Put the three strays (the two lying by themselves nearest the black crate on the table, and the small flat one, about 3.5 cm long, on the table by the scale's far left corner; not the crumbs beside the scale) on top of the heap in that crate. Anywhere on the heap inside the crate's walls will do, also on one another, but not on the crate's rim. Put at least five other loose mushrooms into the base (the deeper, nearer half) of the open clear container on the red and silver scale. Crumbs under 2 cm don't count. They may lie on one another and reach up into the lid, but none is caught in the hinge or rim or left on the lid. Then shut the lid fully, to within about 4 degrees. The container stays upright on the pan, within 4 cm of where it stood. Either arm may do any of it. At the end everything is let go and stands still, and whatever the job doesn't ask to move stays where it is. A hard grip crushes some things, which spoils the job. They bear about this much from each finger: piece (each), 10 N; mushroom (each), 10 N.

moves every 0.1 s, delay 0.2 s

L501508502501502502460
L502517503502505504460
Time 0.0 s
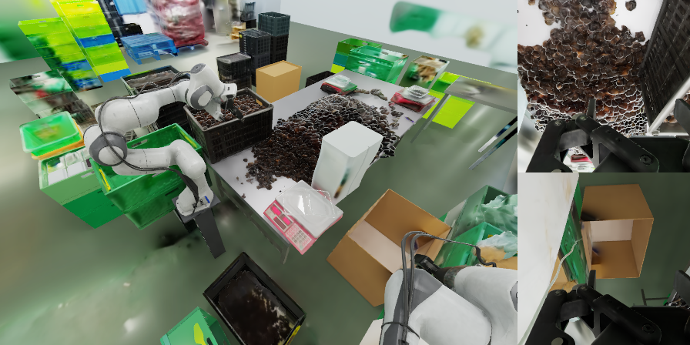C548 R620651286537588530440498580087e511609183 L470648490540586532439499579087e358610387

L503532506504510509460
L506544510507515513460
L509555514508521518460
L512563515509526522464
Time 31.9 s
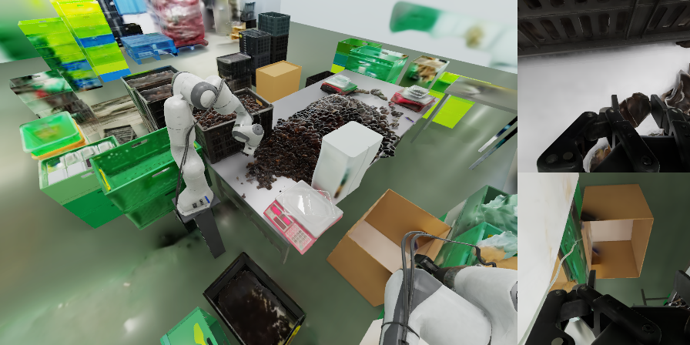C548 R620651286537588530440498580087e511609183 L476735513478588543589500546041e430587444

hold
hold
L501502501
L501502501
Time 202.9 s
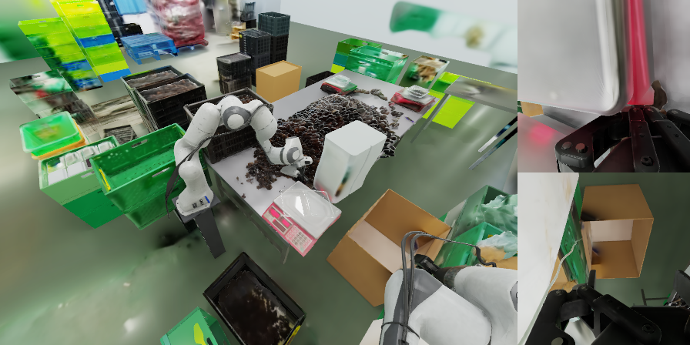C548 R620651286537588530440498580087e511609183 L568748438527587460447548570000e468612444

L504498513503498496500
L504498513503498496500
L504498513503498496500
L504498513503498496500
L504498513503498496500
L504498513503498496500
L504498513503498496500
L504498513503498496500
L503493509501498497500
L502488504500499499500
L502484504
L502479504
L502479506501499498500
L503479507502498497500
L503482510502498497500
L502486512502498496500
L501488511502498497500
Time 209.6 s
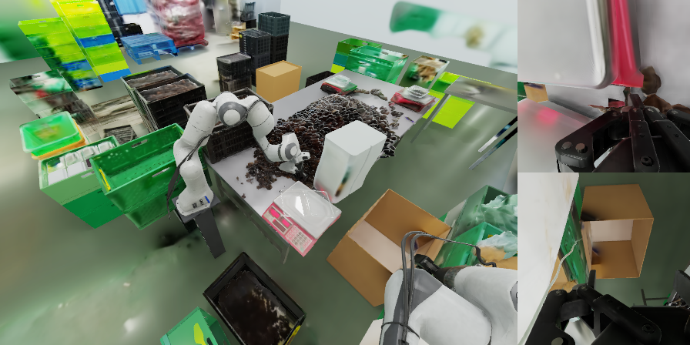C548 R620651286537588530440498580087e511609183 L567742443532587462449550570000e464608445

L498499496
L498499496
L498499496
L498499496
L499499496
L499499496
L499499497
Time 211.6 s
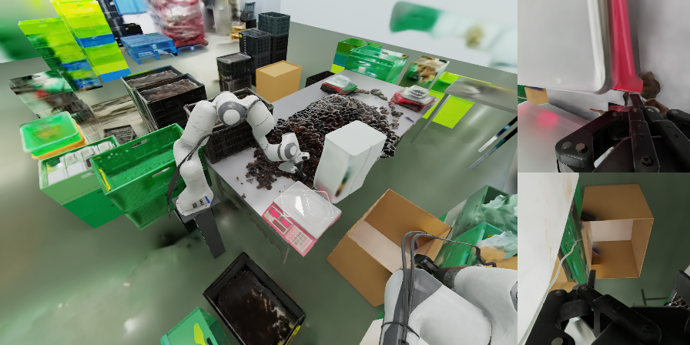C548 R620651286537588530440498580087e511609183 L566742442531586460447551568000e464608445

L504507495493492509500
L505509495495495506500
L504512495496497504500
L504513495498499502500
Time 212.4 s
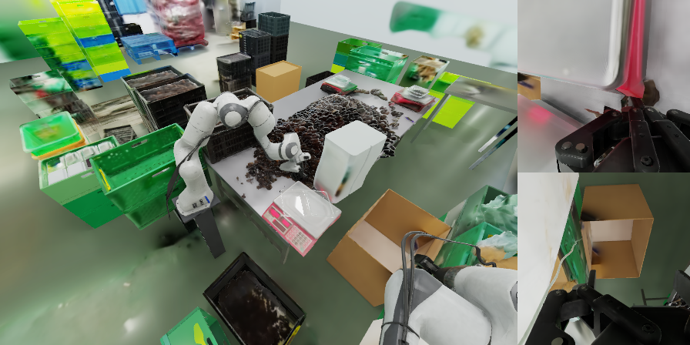C548 R620651286537588530440498580087e511609183 L565743441526586457436549559000e465609444

L504512496
L505511496
L505510496
L505510496
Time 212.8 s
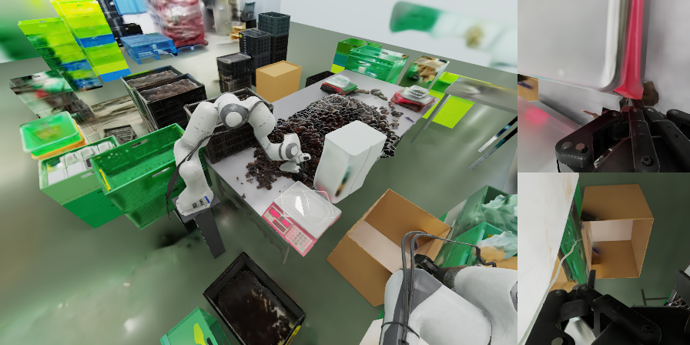C548 R620651286537588530440498580087e511609183 L565744441526586457436549559000e466609445

L504509497
L504506498
L503503499
L502500501
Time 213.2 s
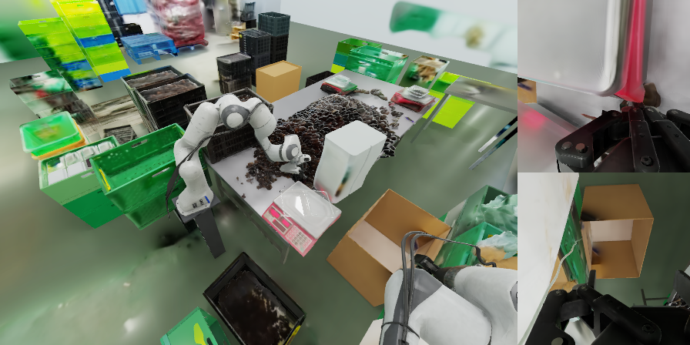C548 R620651286537588530440498580087e511609183 L565746440525586456436549559000e467611445

L501499502
L501499502
L501499502
L501499502
L501499502
L501499502
L501499502
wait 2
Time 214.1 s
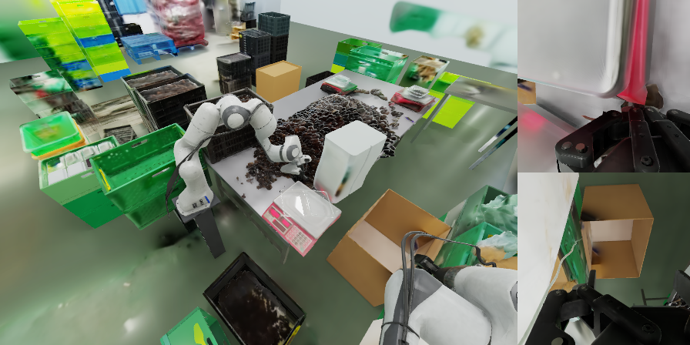C548 R620651286537588530440498580087e511609183 L566747440525586456436549559000e467611445

hold
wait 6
L498501502501498501500
L496501503501496502500
L494501503502495503500
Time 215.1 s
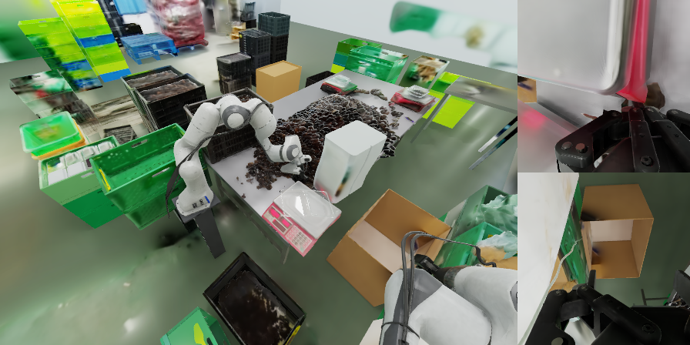C548 R620651286537588530440498580087e511609183 L566746440526586456436549559000e467611445

L491501503502493505500
L490501504502492504500
L488501505503492504500
L486501506503491503500
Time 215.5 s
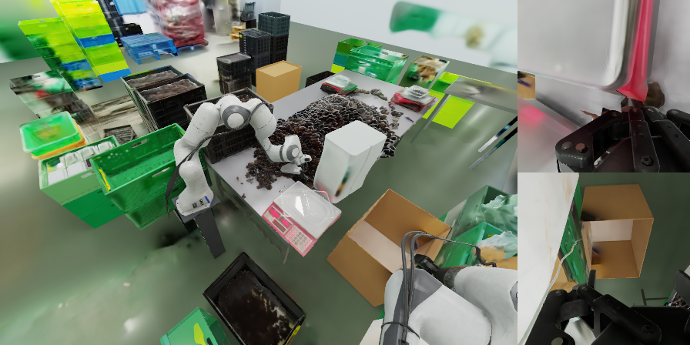C548 R620651286537588530440498580087e511609183 L566746440526587457433548557000e467611445

L485501506504491503500
L484500506503490503500
L483500506503490503500
L481500506503491503500
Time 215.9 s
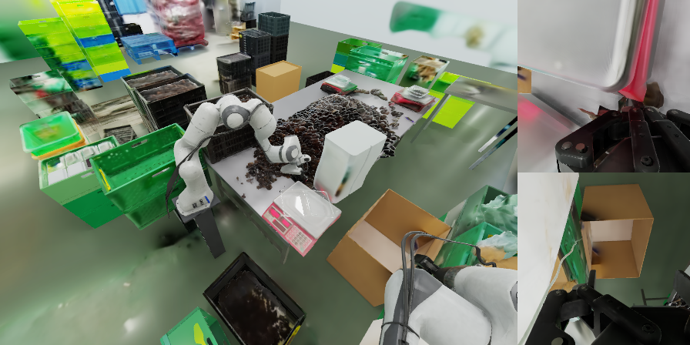C548 R620651286537588530440498580087e511609183 L566747441527587460430547554000e467611444

L479500506503491502500
L477500505503492502500
L476500504502492502500
L475500503502493502500
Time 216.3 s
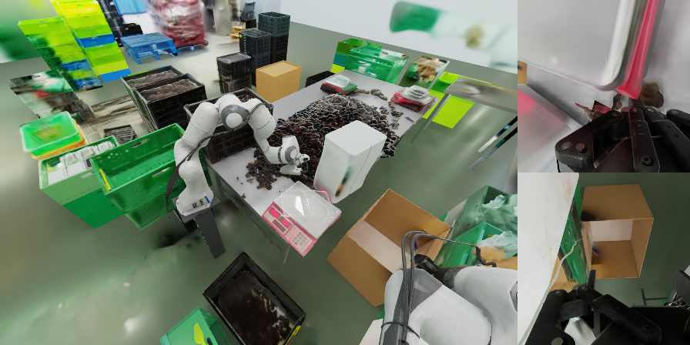C548 R620651286537588530440498580087e511609183 L565747443530588464426545549000e466610444

L475500503502493502500
L477500501502495502500
L479500500501497502500
L482500499501498502500
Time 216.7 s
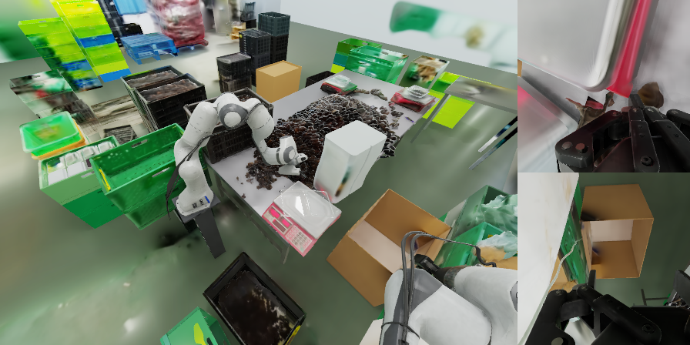C548 R620651286537588530440498580087e511609183 L563747444532589467423545546000e465608443

L483500499500498502500
L484500498
L484500498
L485500498
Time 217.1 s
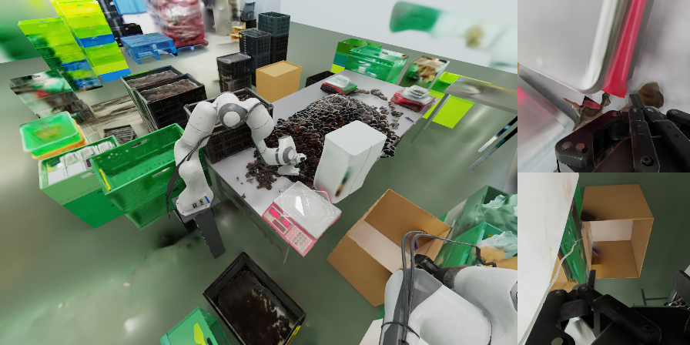C548 R620651286537588530440498580087e511609183 L562747444532589468423544545000e464608443

L489500498
L494500499
hold
hold
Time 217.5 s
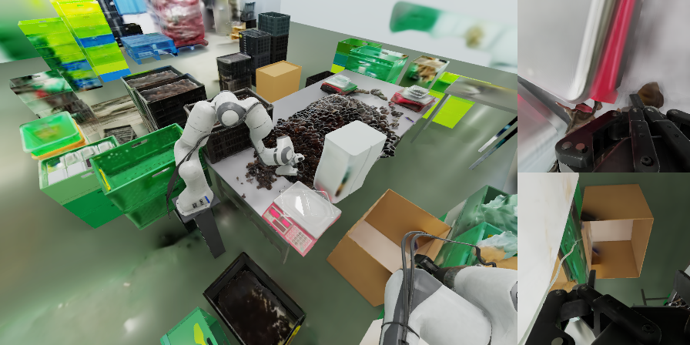C548 R620651286537588530440498580087e511609183 L558747444532589468421544544000e463606442

L503499501
L503499501
L503499501
L503499501
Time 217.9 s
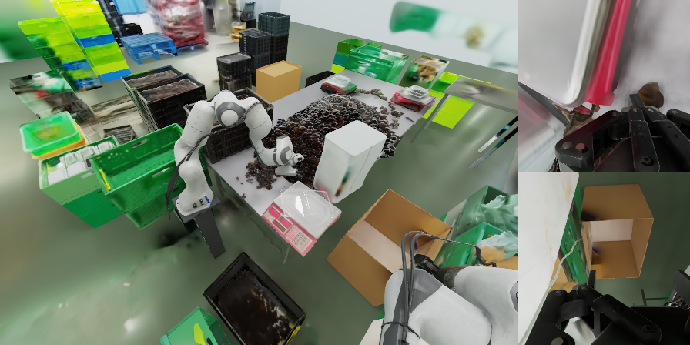C548 R620651286537588530440498580087e511609183 L557747444531590468421543544000e463606442

L504499500
L504498500
L504498500
L504498500
L504498500
L504498500
L503499500
hold
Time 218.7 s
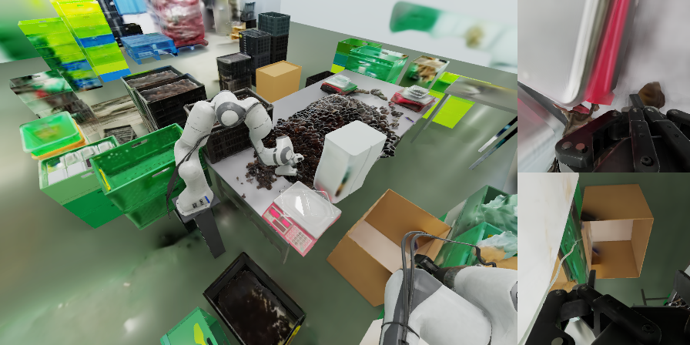C548 R620651286537588530440498580087e511609183 L557747444531590469421543544000e463606442

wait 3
L498494501
L495488504
L492478507
L489470509500500502500
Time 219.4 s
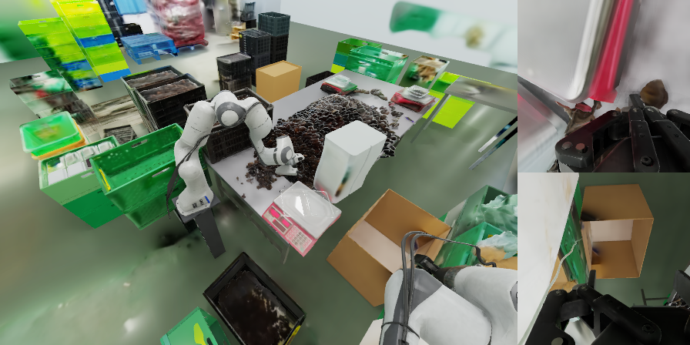C548 R620651286537588530440498580087e511609183 L558747444532590469421543544000e463605442

L487471508499497506500
L485476506499495511500
L483481504500490517500
L484485504500487522500
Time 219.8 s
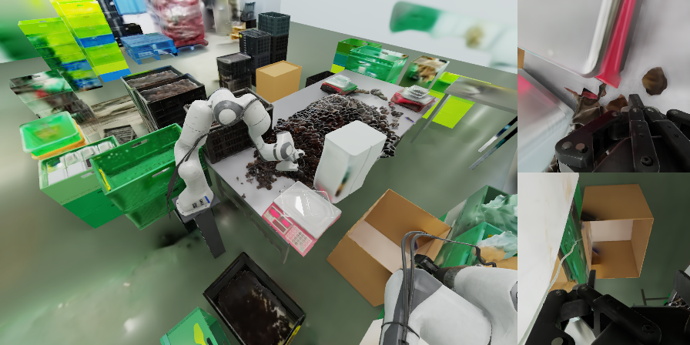C548 R620651286537588530440498580087e511609183 L558741447532589468421544543000e460603441

L487486504501484525500
L491485507502482526500
L494487509503483524500
L495489510503484522500
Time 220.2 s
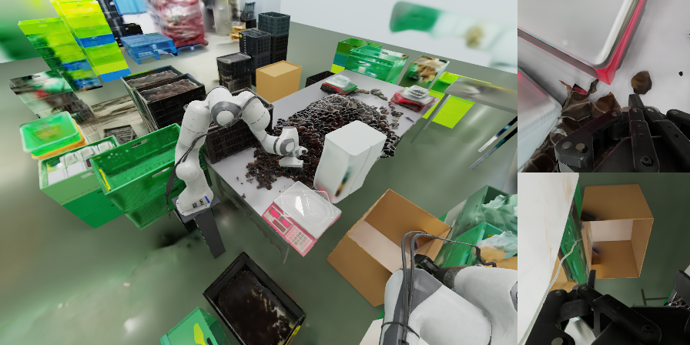C548 R620651286537588530440498580087e511609183 L555736449516594471409526533000e459601437

L497494511503488518500
L498499511503490514500
L499504510503494510500
L499507508503496507500
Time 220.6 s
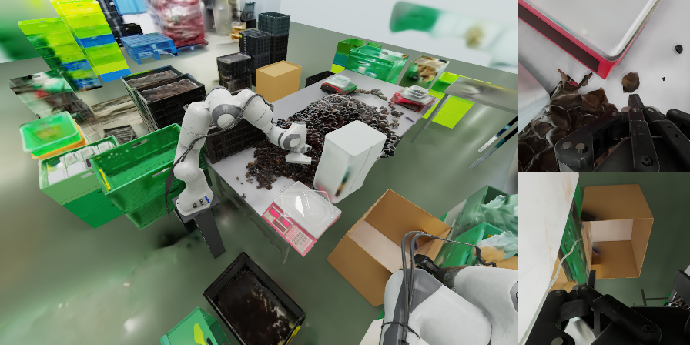C548 R620651286537588530440498580087e511609183 L554730450502596473402508520000e459601434

L499508506503498505500
L498507505502499504500
L498506505502499504500
L498505505502499503500
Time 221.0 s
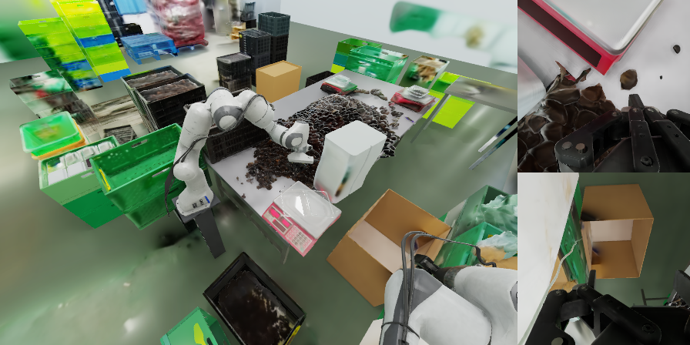C548 R620651286537588530440498580087e511609183 L554730451499596473401504516000e461602434

L499504505502499502500
L500503503
L500502501
hold
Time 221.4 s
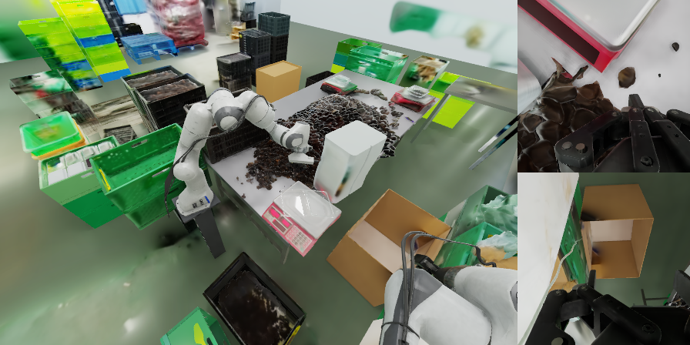C548 R620651286537588530440498580087e511609183 L553731452497597475401501516000e461603434

hold
hold
hold
L499504495503501500540
L498510491506502499540
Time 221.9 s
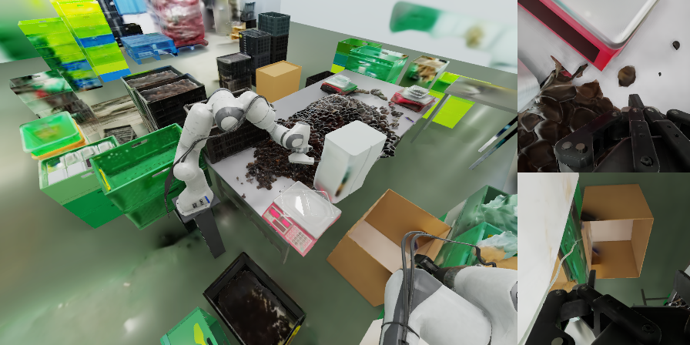C548 R620651286537588530440498580087e511609183 L553732452497597475401500515000e462603434

L498515487509503498538
L498520485511503497527
L497524486509502497518
L496526489507501497509
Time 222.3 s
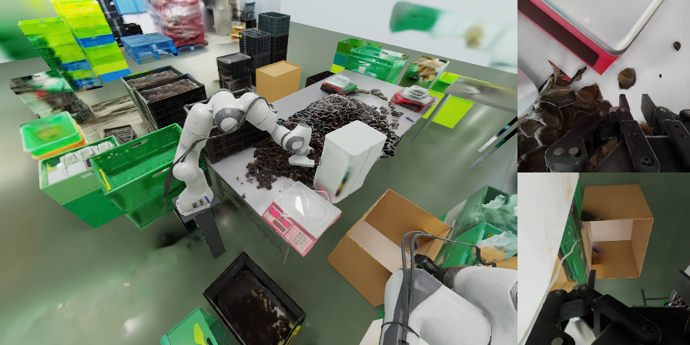C548 R620651286537588530440498580087e511609183 L553733451495598479402499517022e462603433

L496527495505500497500
L496526500503500497500
L496524501502499497500
L497521501502499497500
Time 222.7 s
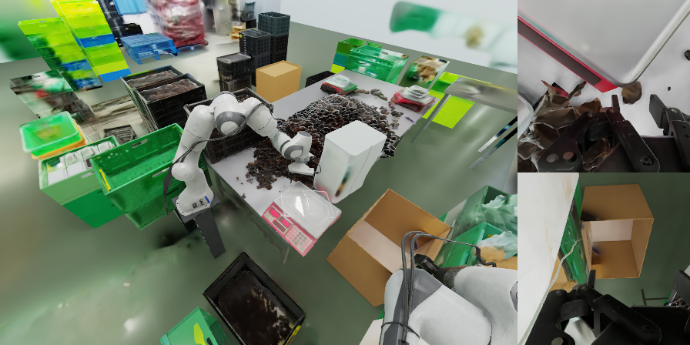C548 R620651286537588530440498580087e511609183 L553740445495599485402498519040e465605430

L498516499501500497500
L499512497501500497500
L500508496500500497500
L501505496500500497500
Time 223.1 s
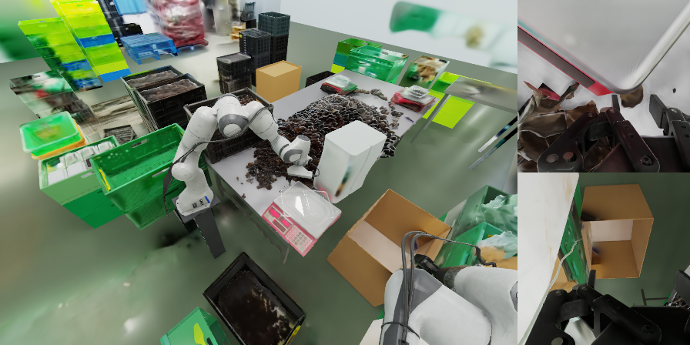C548 R620651286537588530440498580087e511609183 L552746446495599487402497519040e467607430

L501503497500500496500
L502502497500500496500
L502502497500500496500
L501502497500500497500
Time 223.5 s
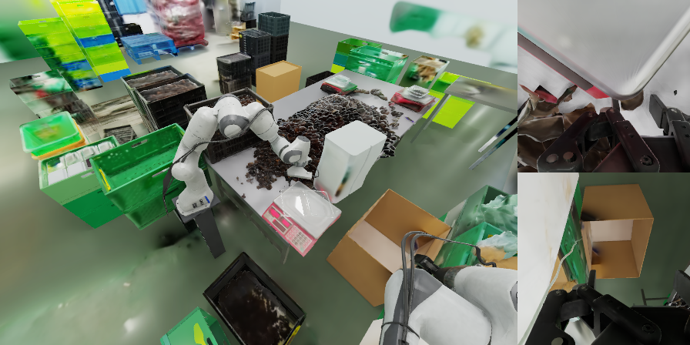C548 R620651286537588530440498580087e511609183 L552747446495599487402497519040e467608430

L499502497
L498502498
L498500499
hold
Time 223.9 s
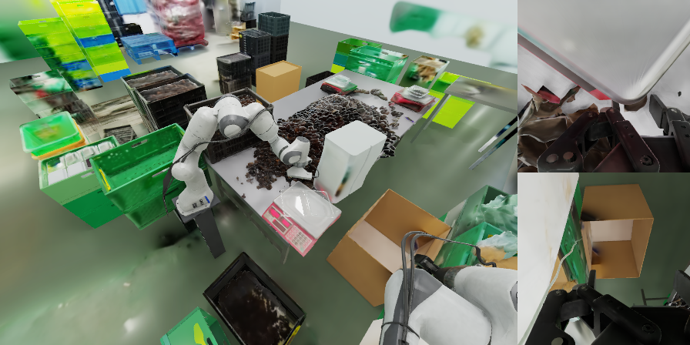C548 R620651286537588530440498580087e511609183 L553748446497599487402499519040e467608430

L499498500
L500497500
L500497500
L500497500
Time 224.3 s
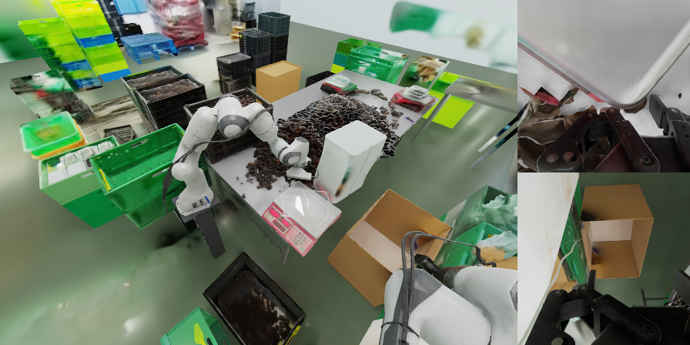C548 R620651286537588530440498580087e511609183 L552748445497599487402500519040e467608429

L500497500
L499497500
L499498500
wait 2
L498500500
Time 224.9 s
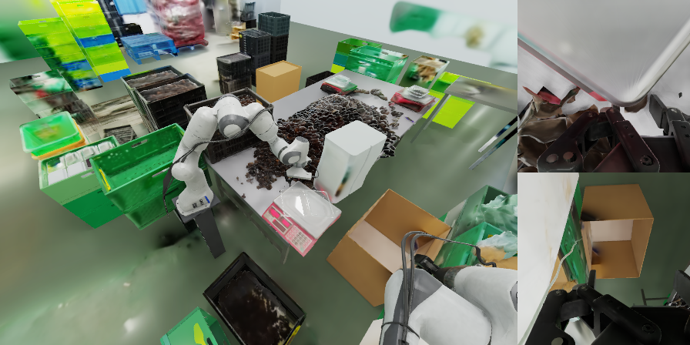C548 R620651286537588530440498580087e511609183 L553748445498599487402500519040e467608429

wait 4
L499500500500500500486
L500500500500500500486
L500500500500500500489
hold
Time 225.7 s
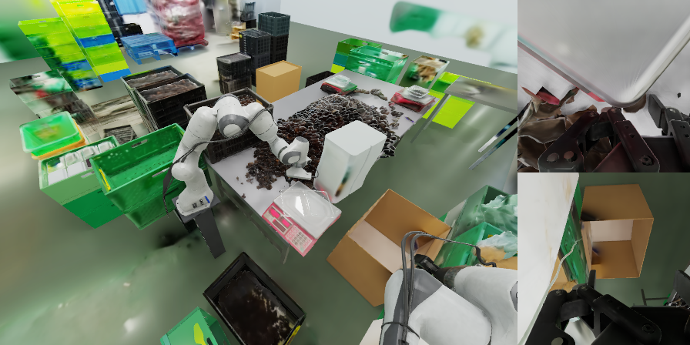C548 R620651286537588530440498580087e511609183 L552748445498599487402500519033e467608429

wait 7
L500498500
L500497500
L500492501
L500488502
L499479503
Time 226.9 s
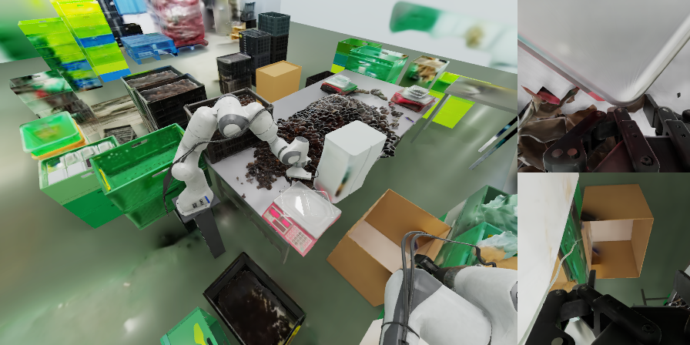C548 R620651286537588530440498580087e511609183 L553747445498599487402500519026e467607429

L498471504
L497461506
L496454508
L495465507
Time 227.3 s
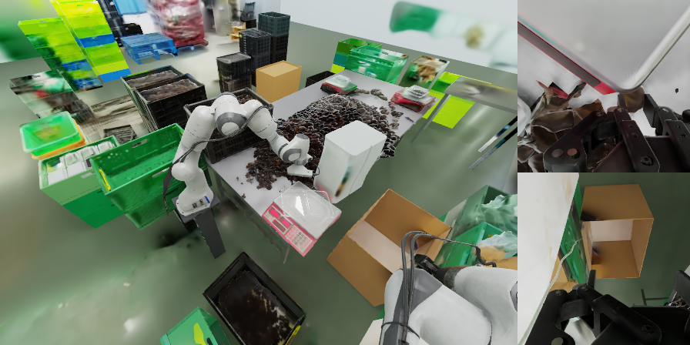C548 R620651286537588530440498580087e511609183 L554742446499599486402502519026e465605430

L495478506
L494492504502499502500
L494501503502499503500
L494504503502499503500
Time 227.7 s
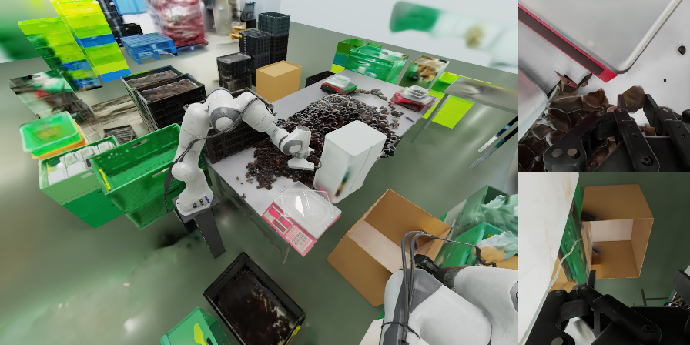C548 R620651286537588530440498580087e511609183 L554731447500599485402503520026e460601430

L496504503502499503500
L498502503
L500501502
hold
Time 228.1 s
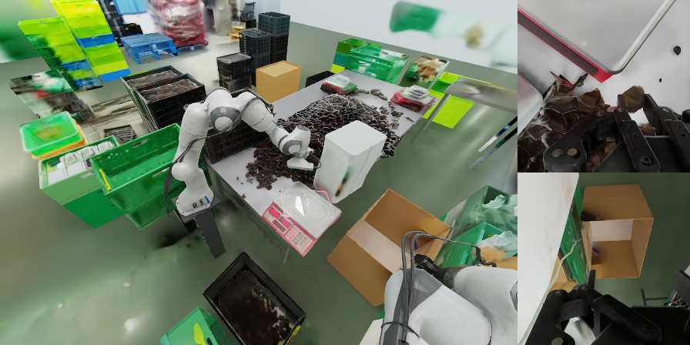C548 R620651286537588530440498580087e511609183 L553731447499599486402502520026e459600430

L502501500
L503501499
L503501499
L503501500
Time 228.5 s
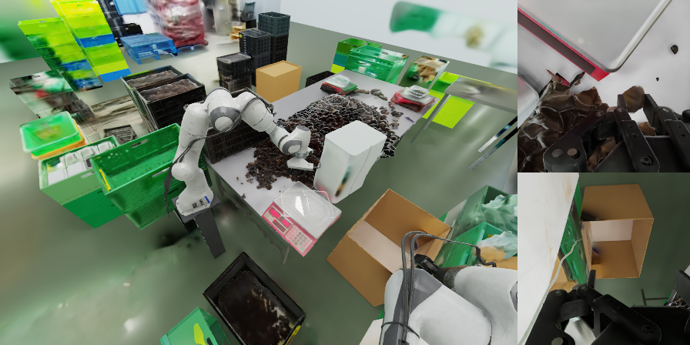C548 R620651286537588530440498580087e511609183 L552732448498599487402500519026e459600430

L503501501
L503501501
L503501501
L502501501
hold
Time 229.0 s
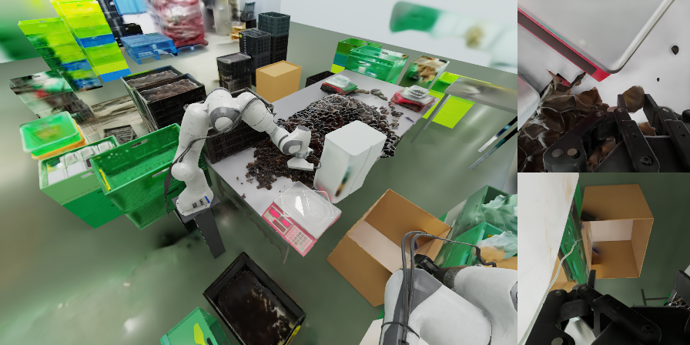C548 R620651286537588530440498580087e511609183 L552731448498599487402500519026e459600429

hold
hold
hold
hold
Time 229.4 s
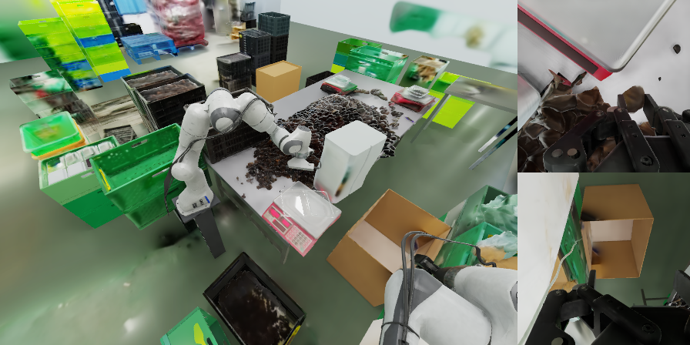C548 R620651286537588530440498580087e511609183 L553732448497599487402500519026e460601430

L495495505
L491490511
L483480521
L476470529
L467457538
L458449545
L449444548
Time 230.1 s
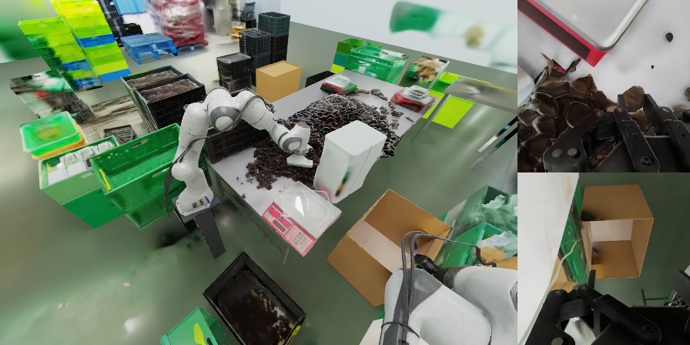C548 R620651286537588530440498580087e511609183 L551729454497599488402499517026e458599431

L445442549499502498500
L443442548499502498500
L443443546498502498500
L444444545498503498500
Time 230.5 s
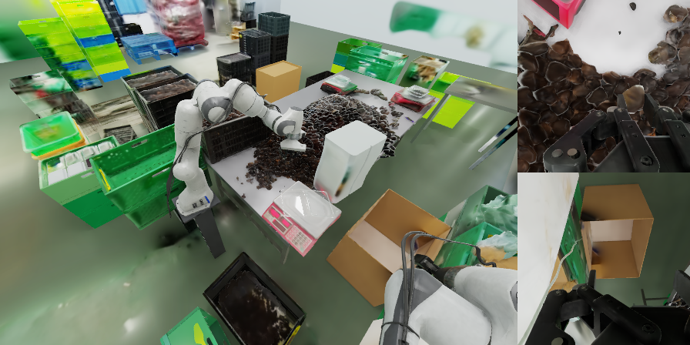C548 R620651286537588530440498580087e511609183 L540714472496599488401498517026e447593435

L446446545499503498500
L448447545499503498500
L449447545499503498500
L452447546499503498500
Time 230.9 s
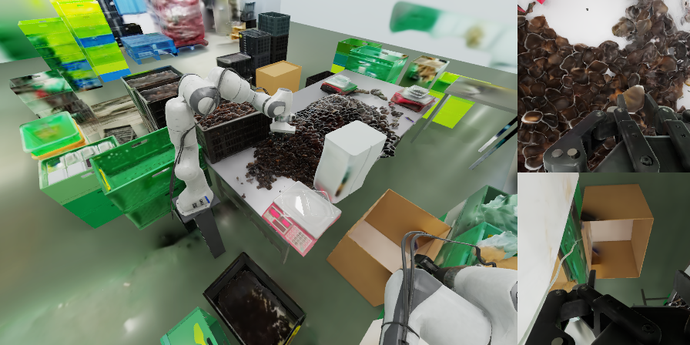C548 R620651286537588530440498580087e511609183 L526697489497599488401499517026e435587437

L454446548499503498500
L456447550499503498500
L456449551500503499500
L455458555500503499500
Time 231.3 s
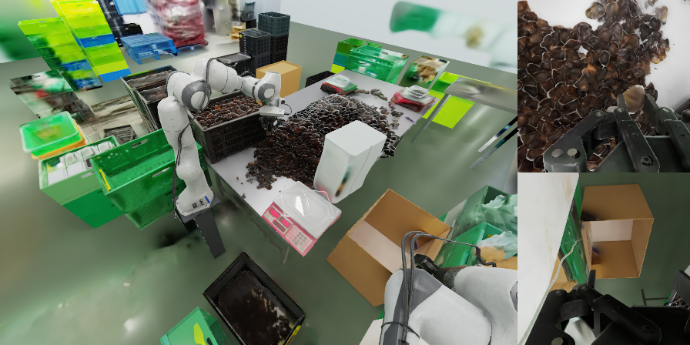C548 R620651286537588530440498580087e511609183 L511682506497599487401499517026e426585438

L454466558500503499500
L453479561499503499500
L452489564499503500500
L456498564499503500500
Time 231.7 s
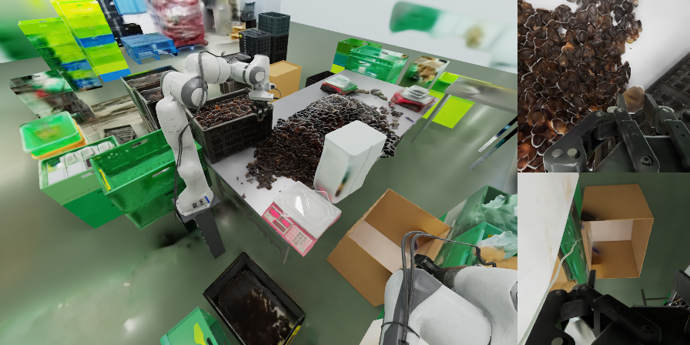C548 R620651286537588530440498580087e511609183 L499670521498599488401500516026e422584440

L461503562499503500500
L468506557499503499500
L472506553499503499500
L478514545498503498500
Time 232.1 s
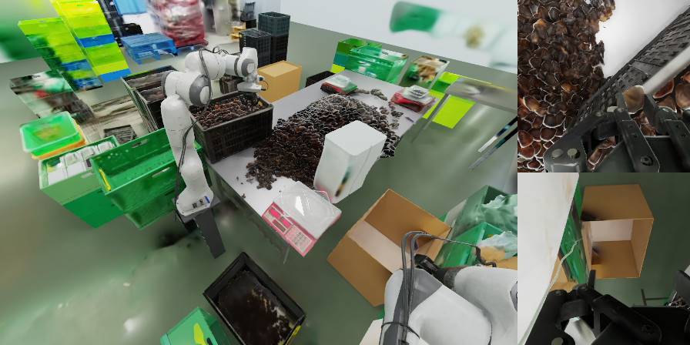C548 R620651286537588530440498580087e511609183 L480666542497599488401499516026e424586446

L482521538498503498500
L490529527498503498500
L496534519499503498500
L503533512500503497500
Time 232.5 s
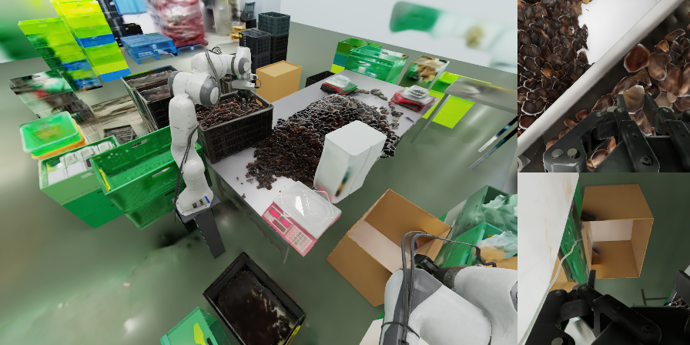C548 R620651286537588530440498580087e511609183 L471670555496599488401498517026e429590452

L506530509501502497500
L506525506501502496500
L505521504501502495500
L505515502501502495500
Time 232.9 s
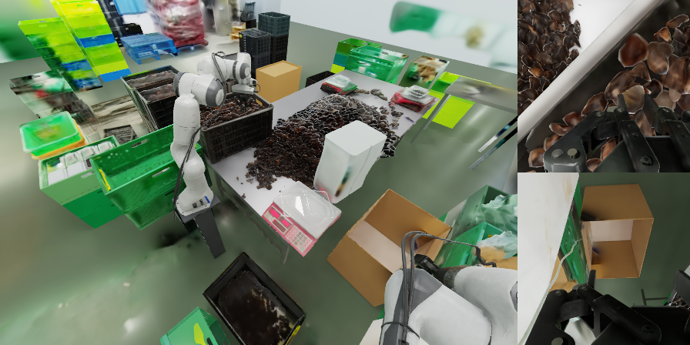C548 R620651286537588530440498580087e511609183 L470678558494599486402496518026e432592456

L504510502501502495500
L504507501501501495500
L504506502501501495500
L504506502501501495500
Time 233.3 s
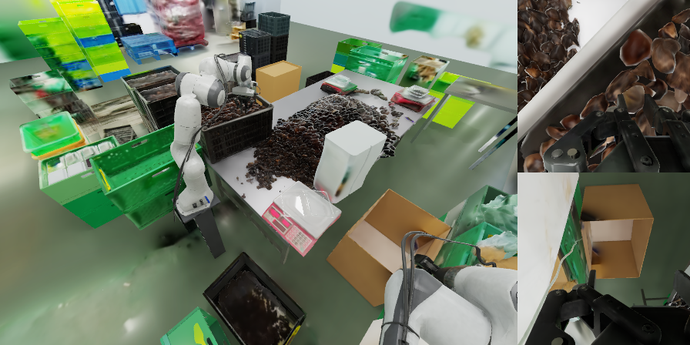C548 R620651286537588530440498580087e511609183 L470681558493599486402496518026e434593457

L504506502501501495500
L503506501501501495500
L502504499501501497500
L502502497
L502499496
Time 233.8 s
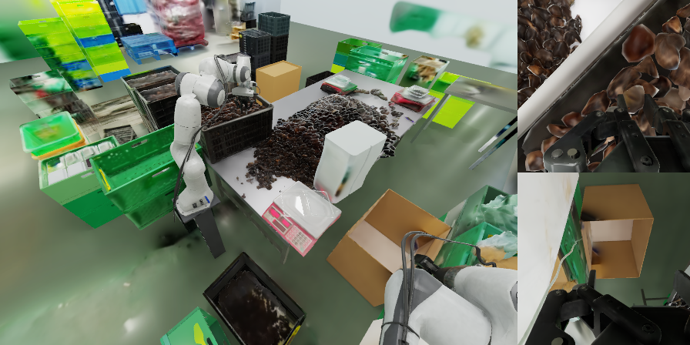C548 R620651286537588530440498580087e511609183 L470682559496599487402499518026e433593457

L502497496
L500496497
L499496498
L498498499
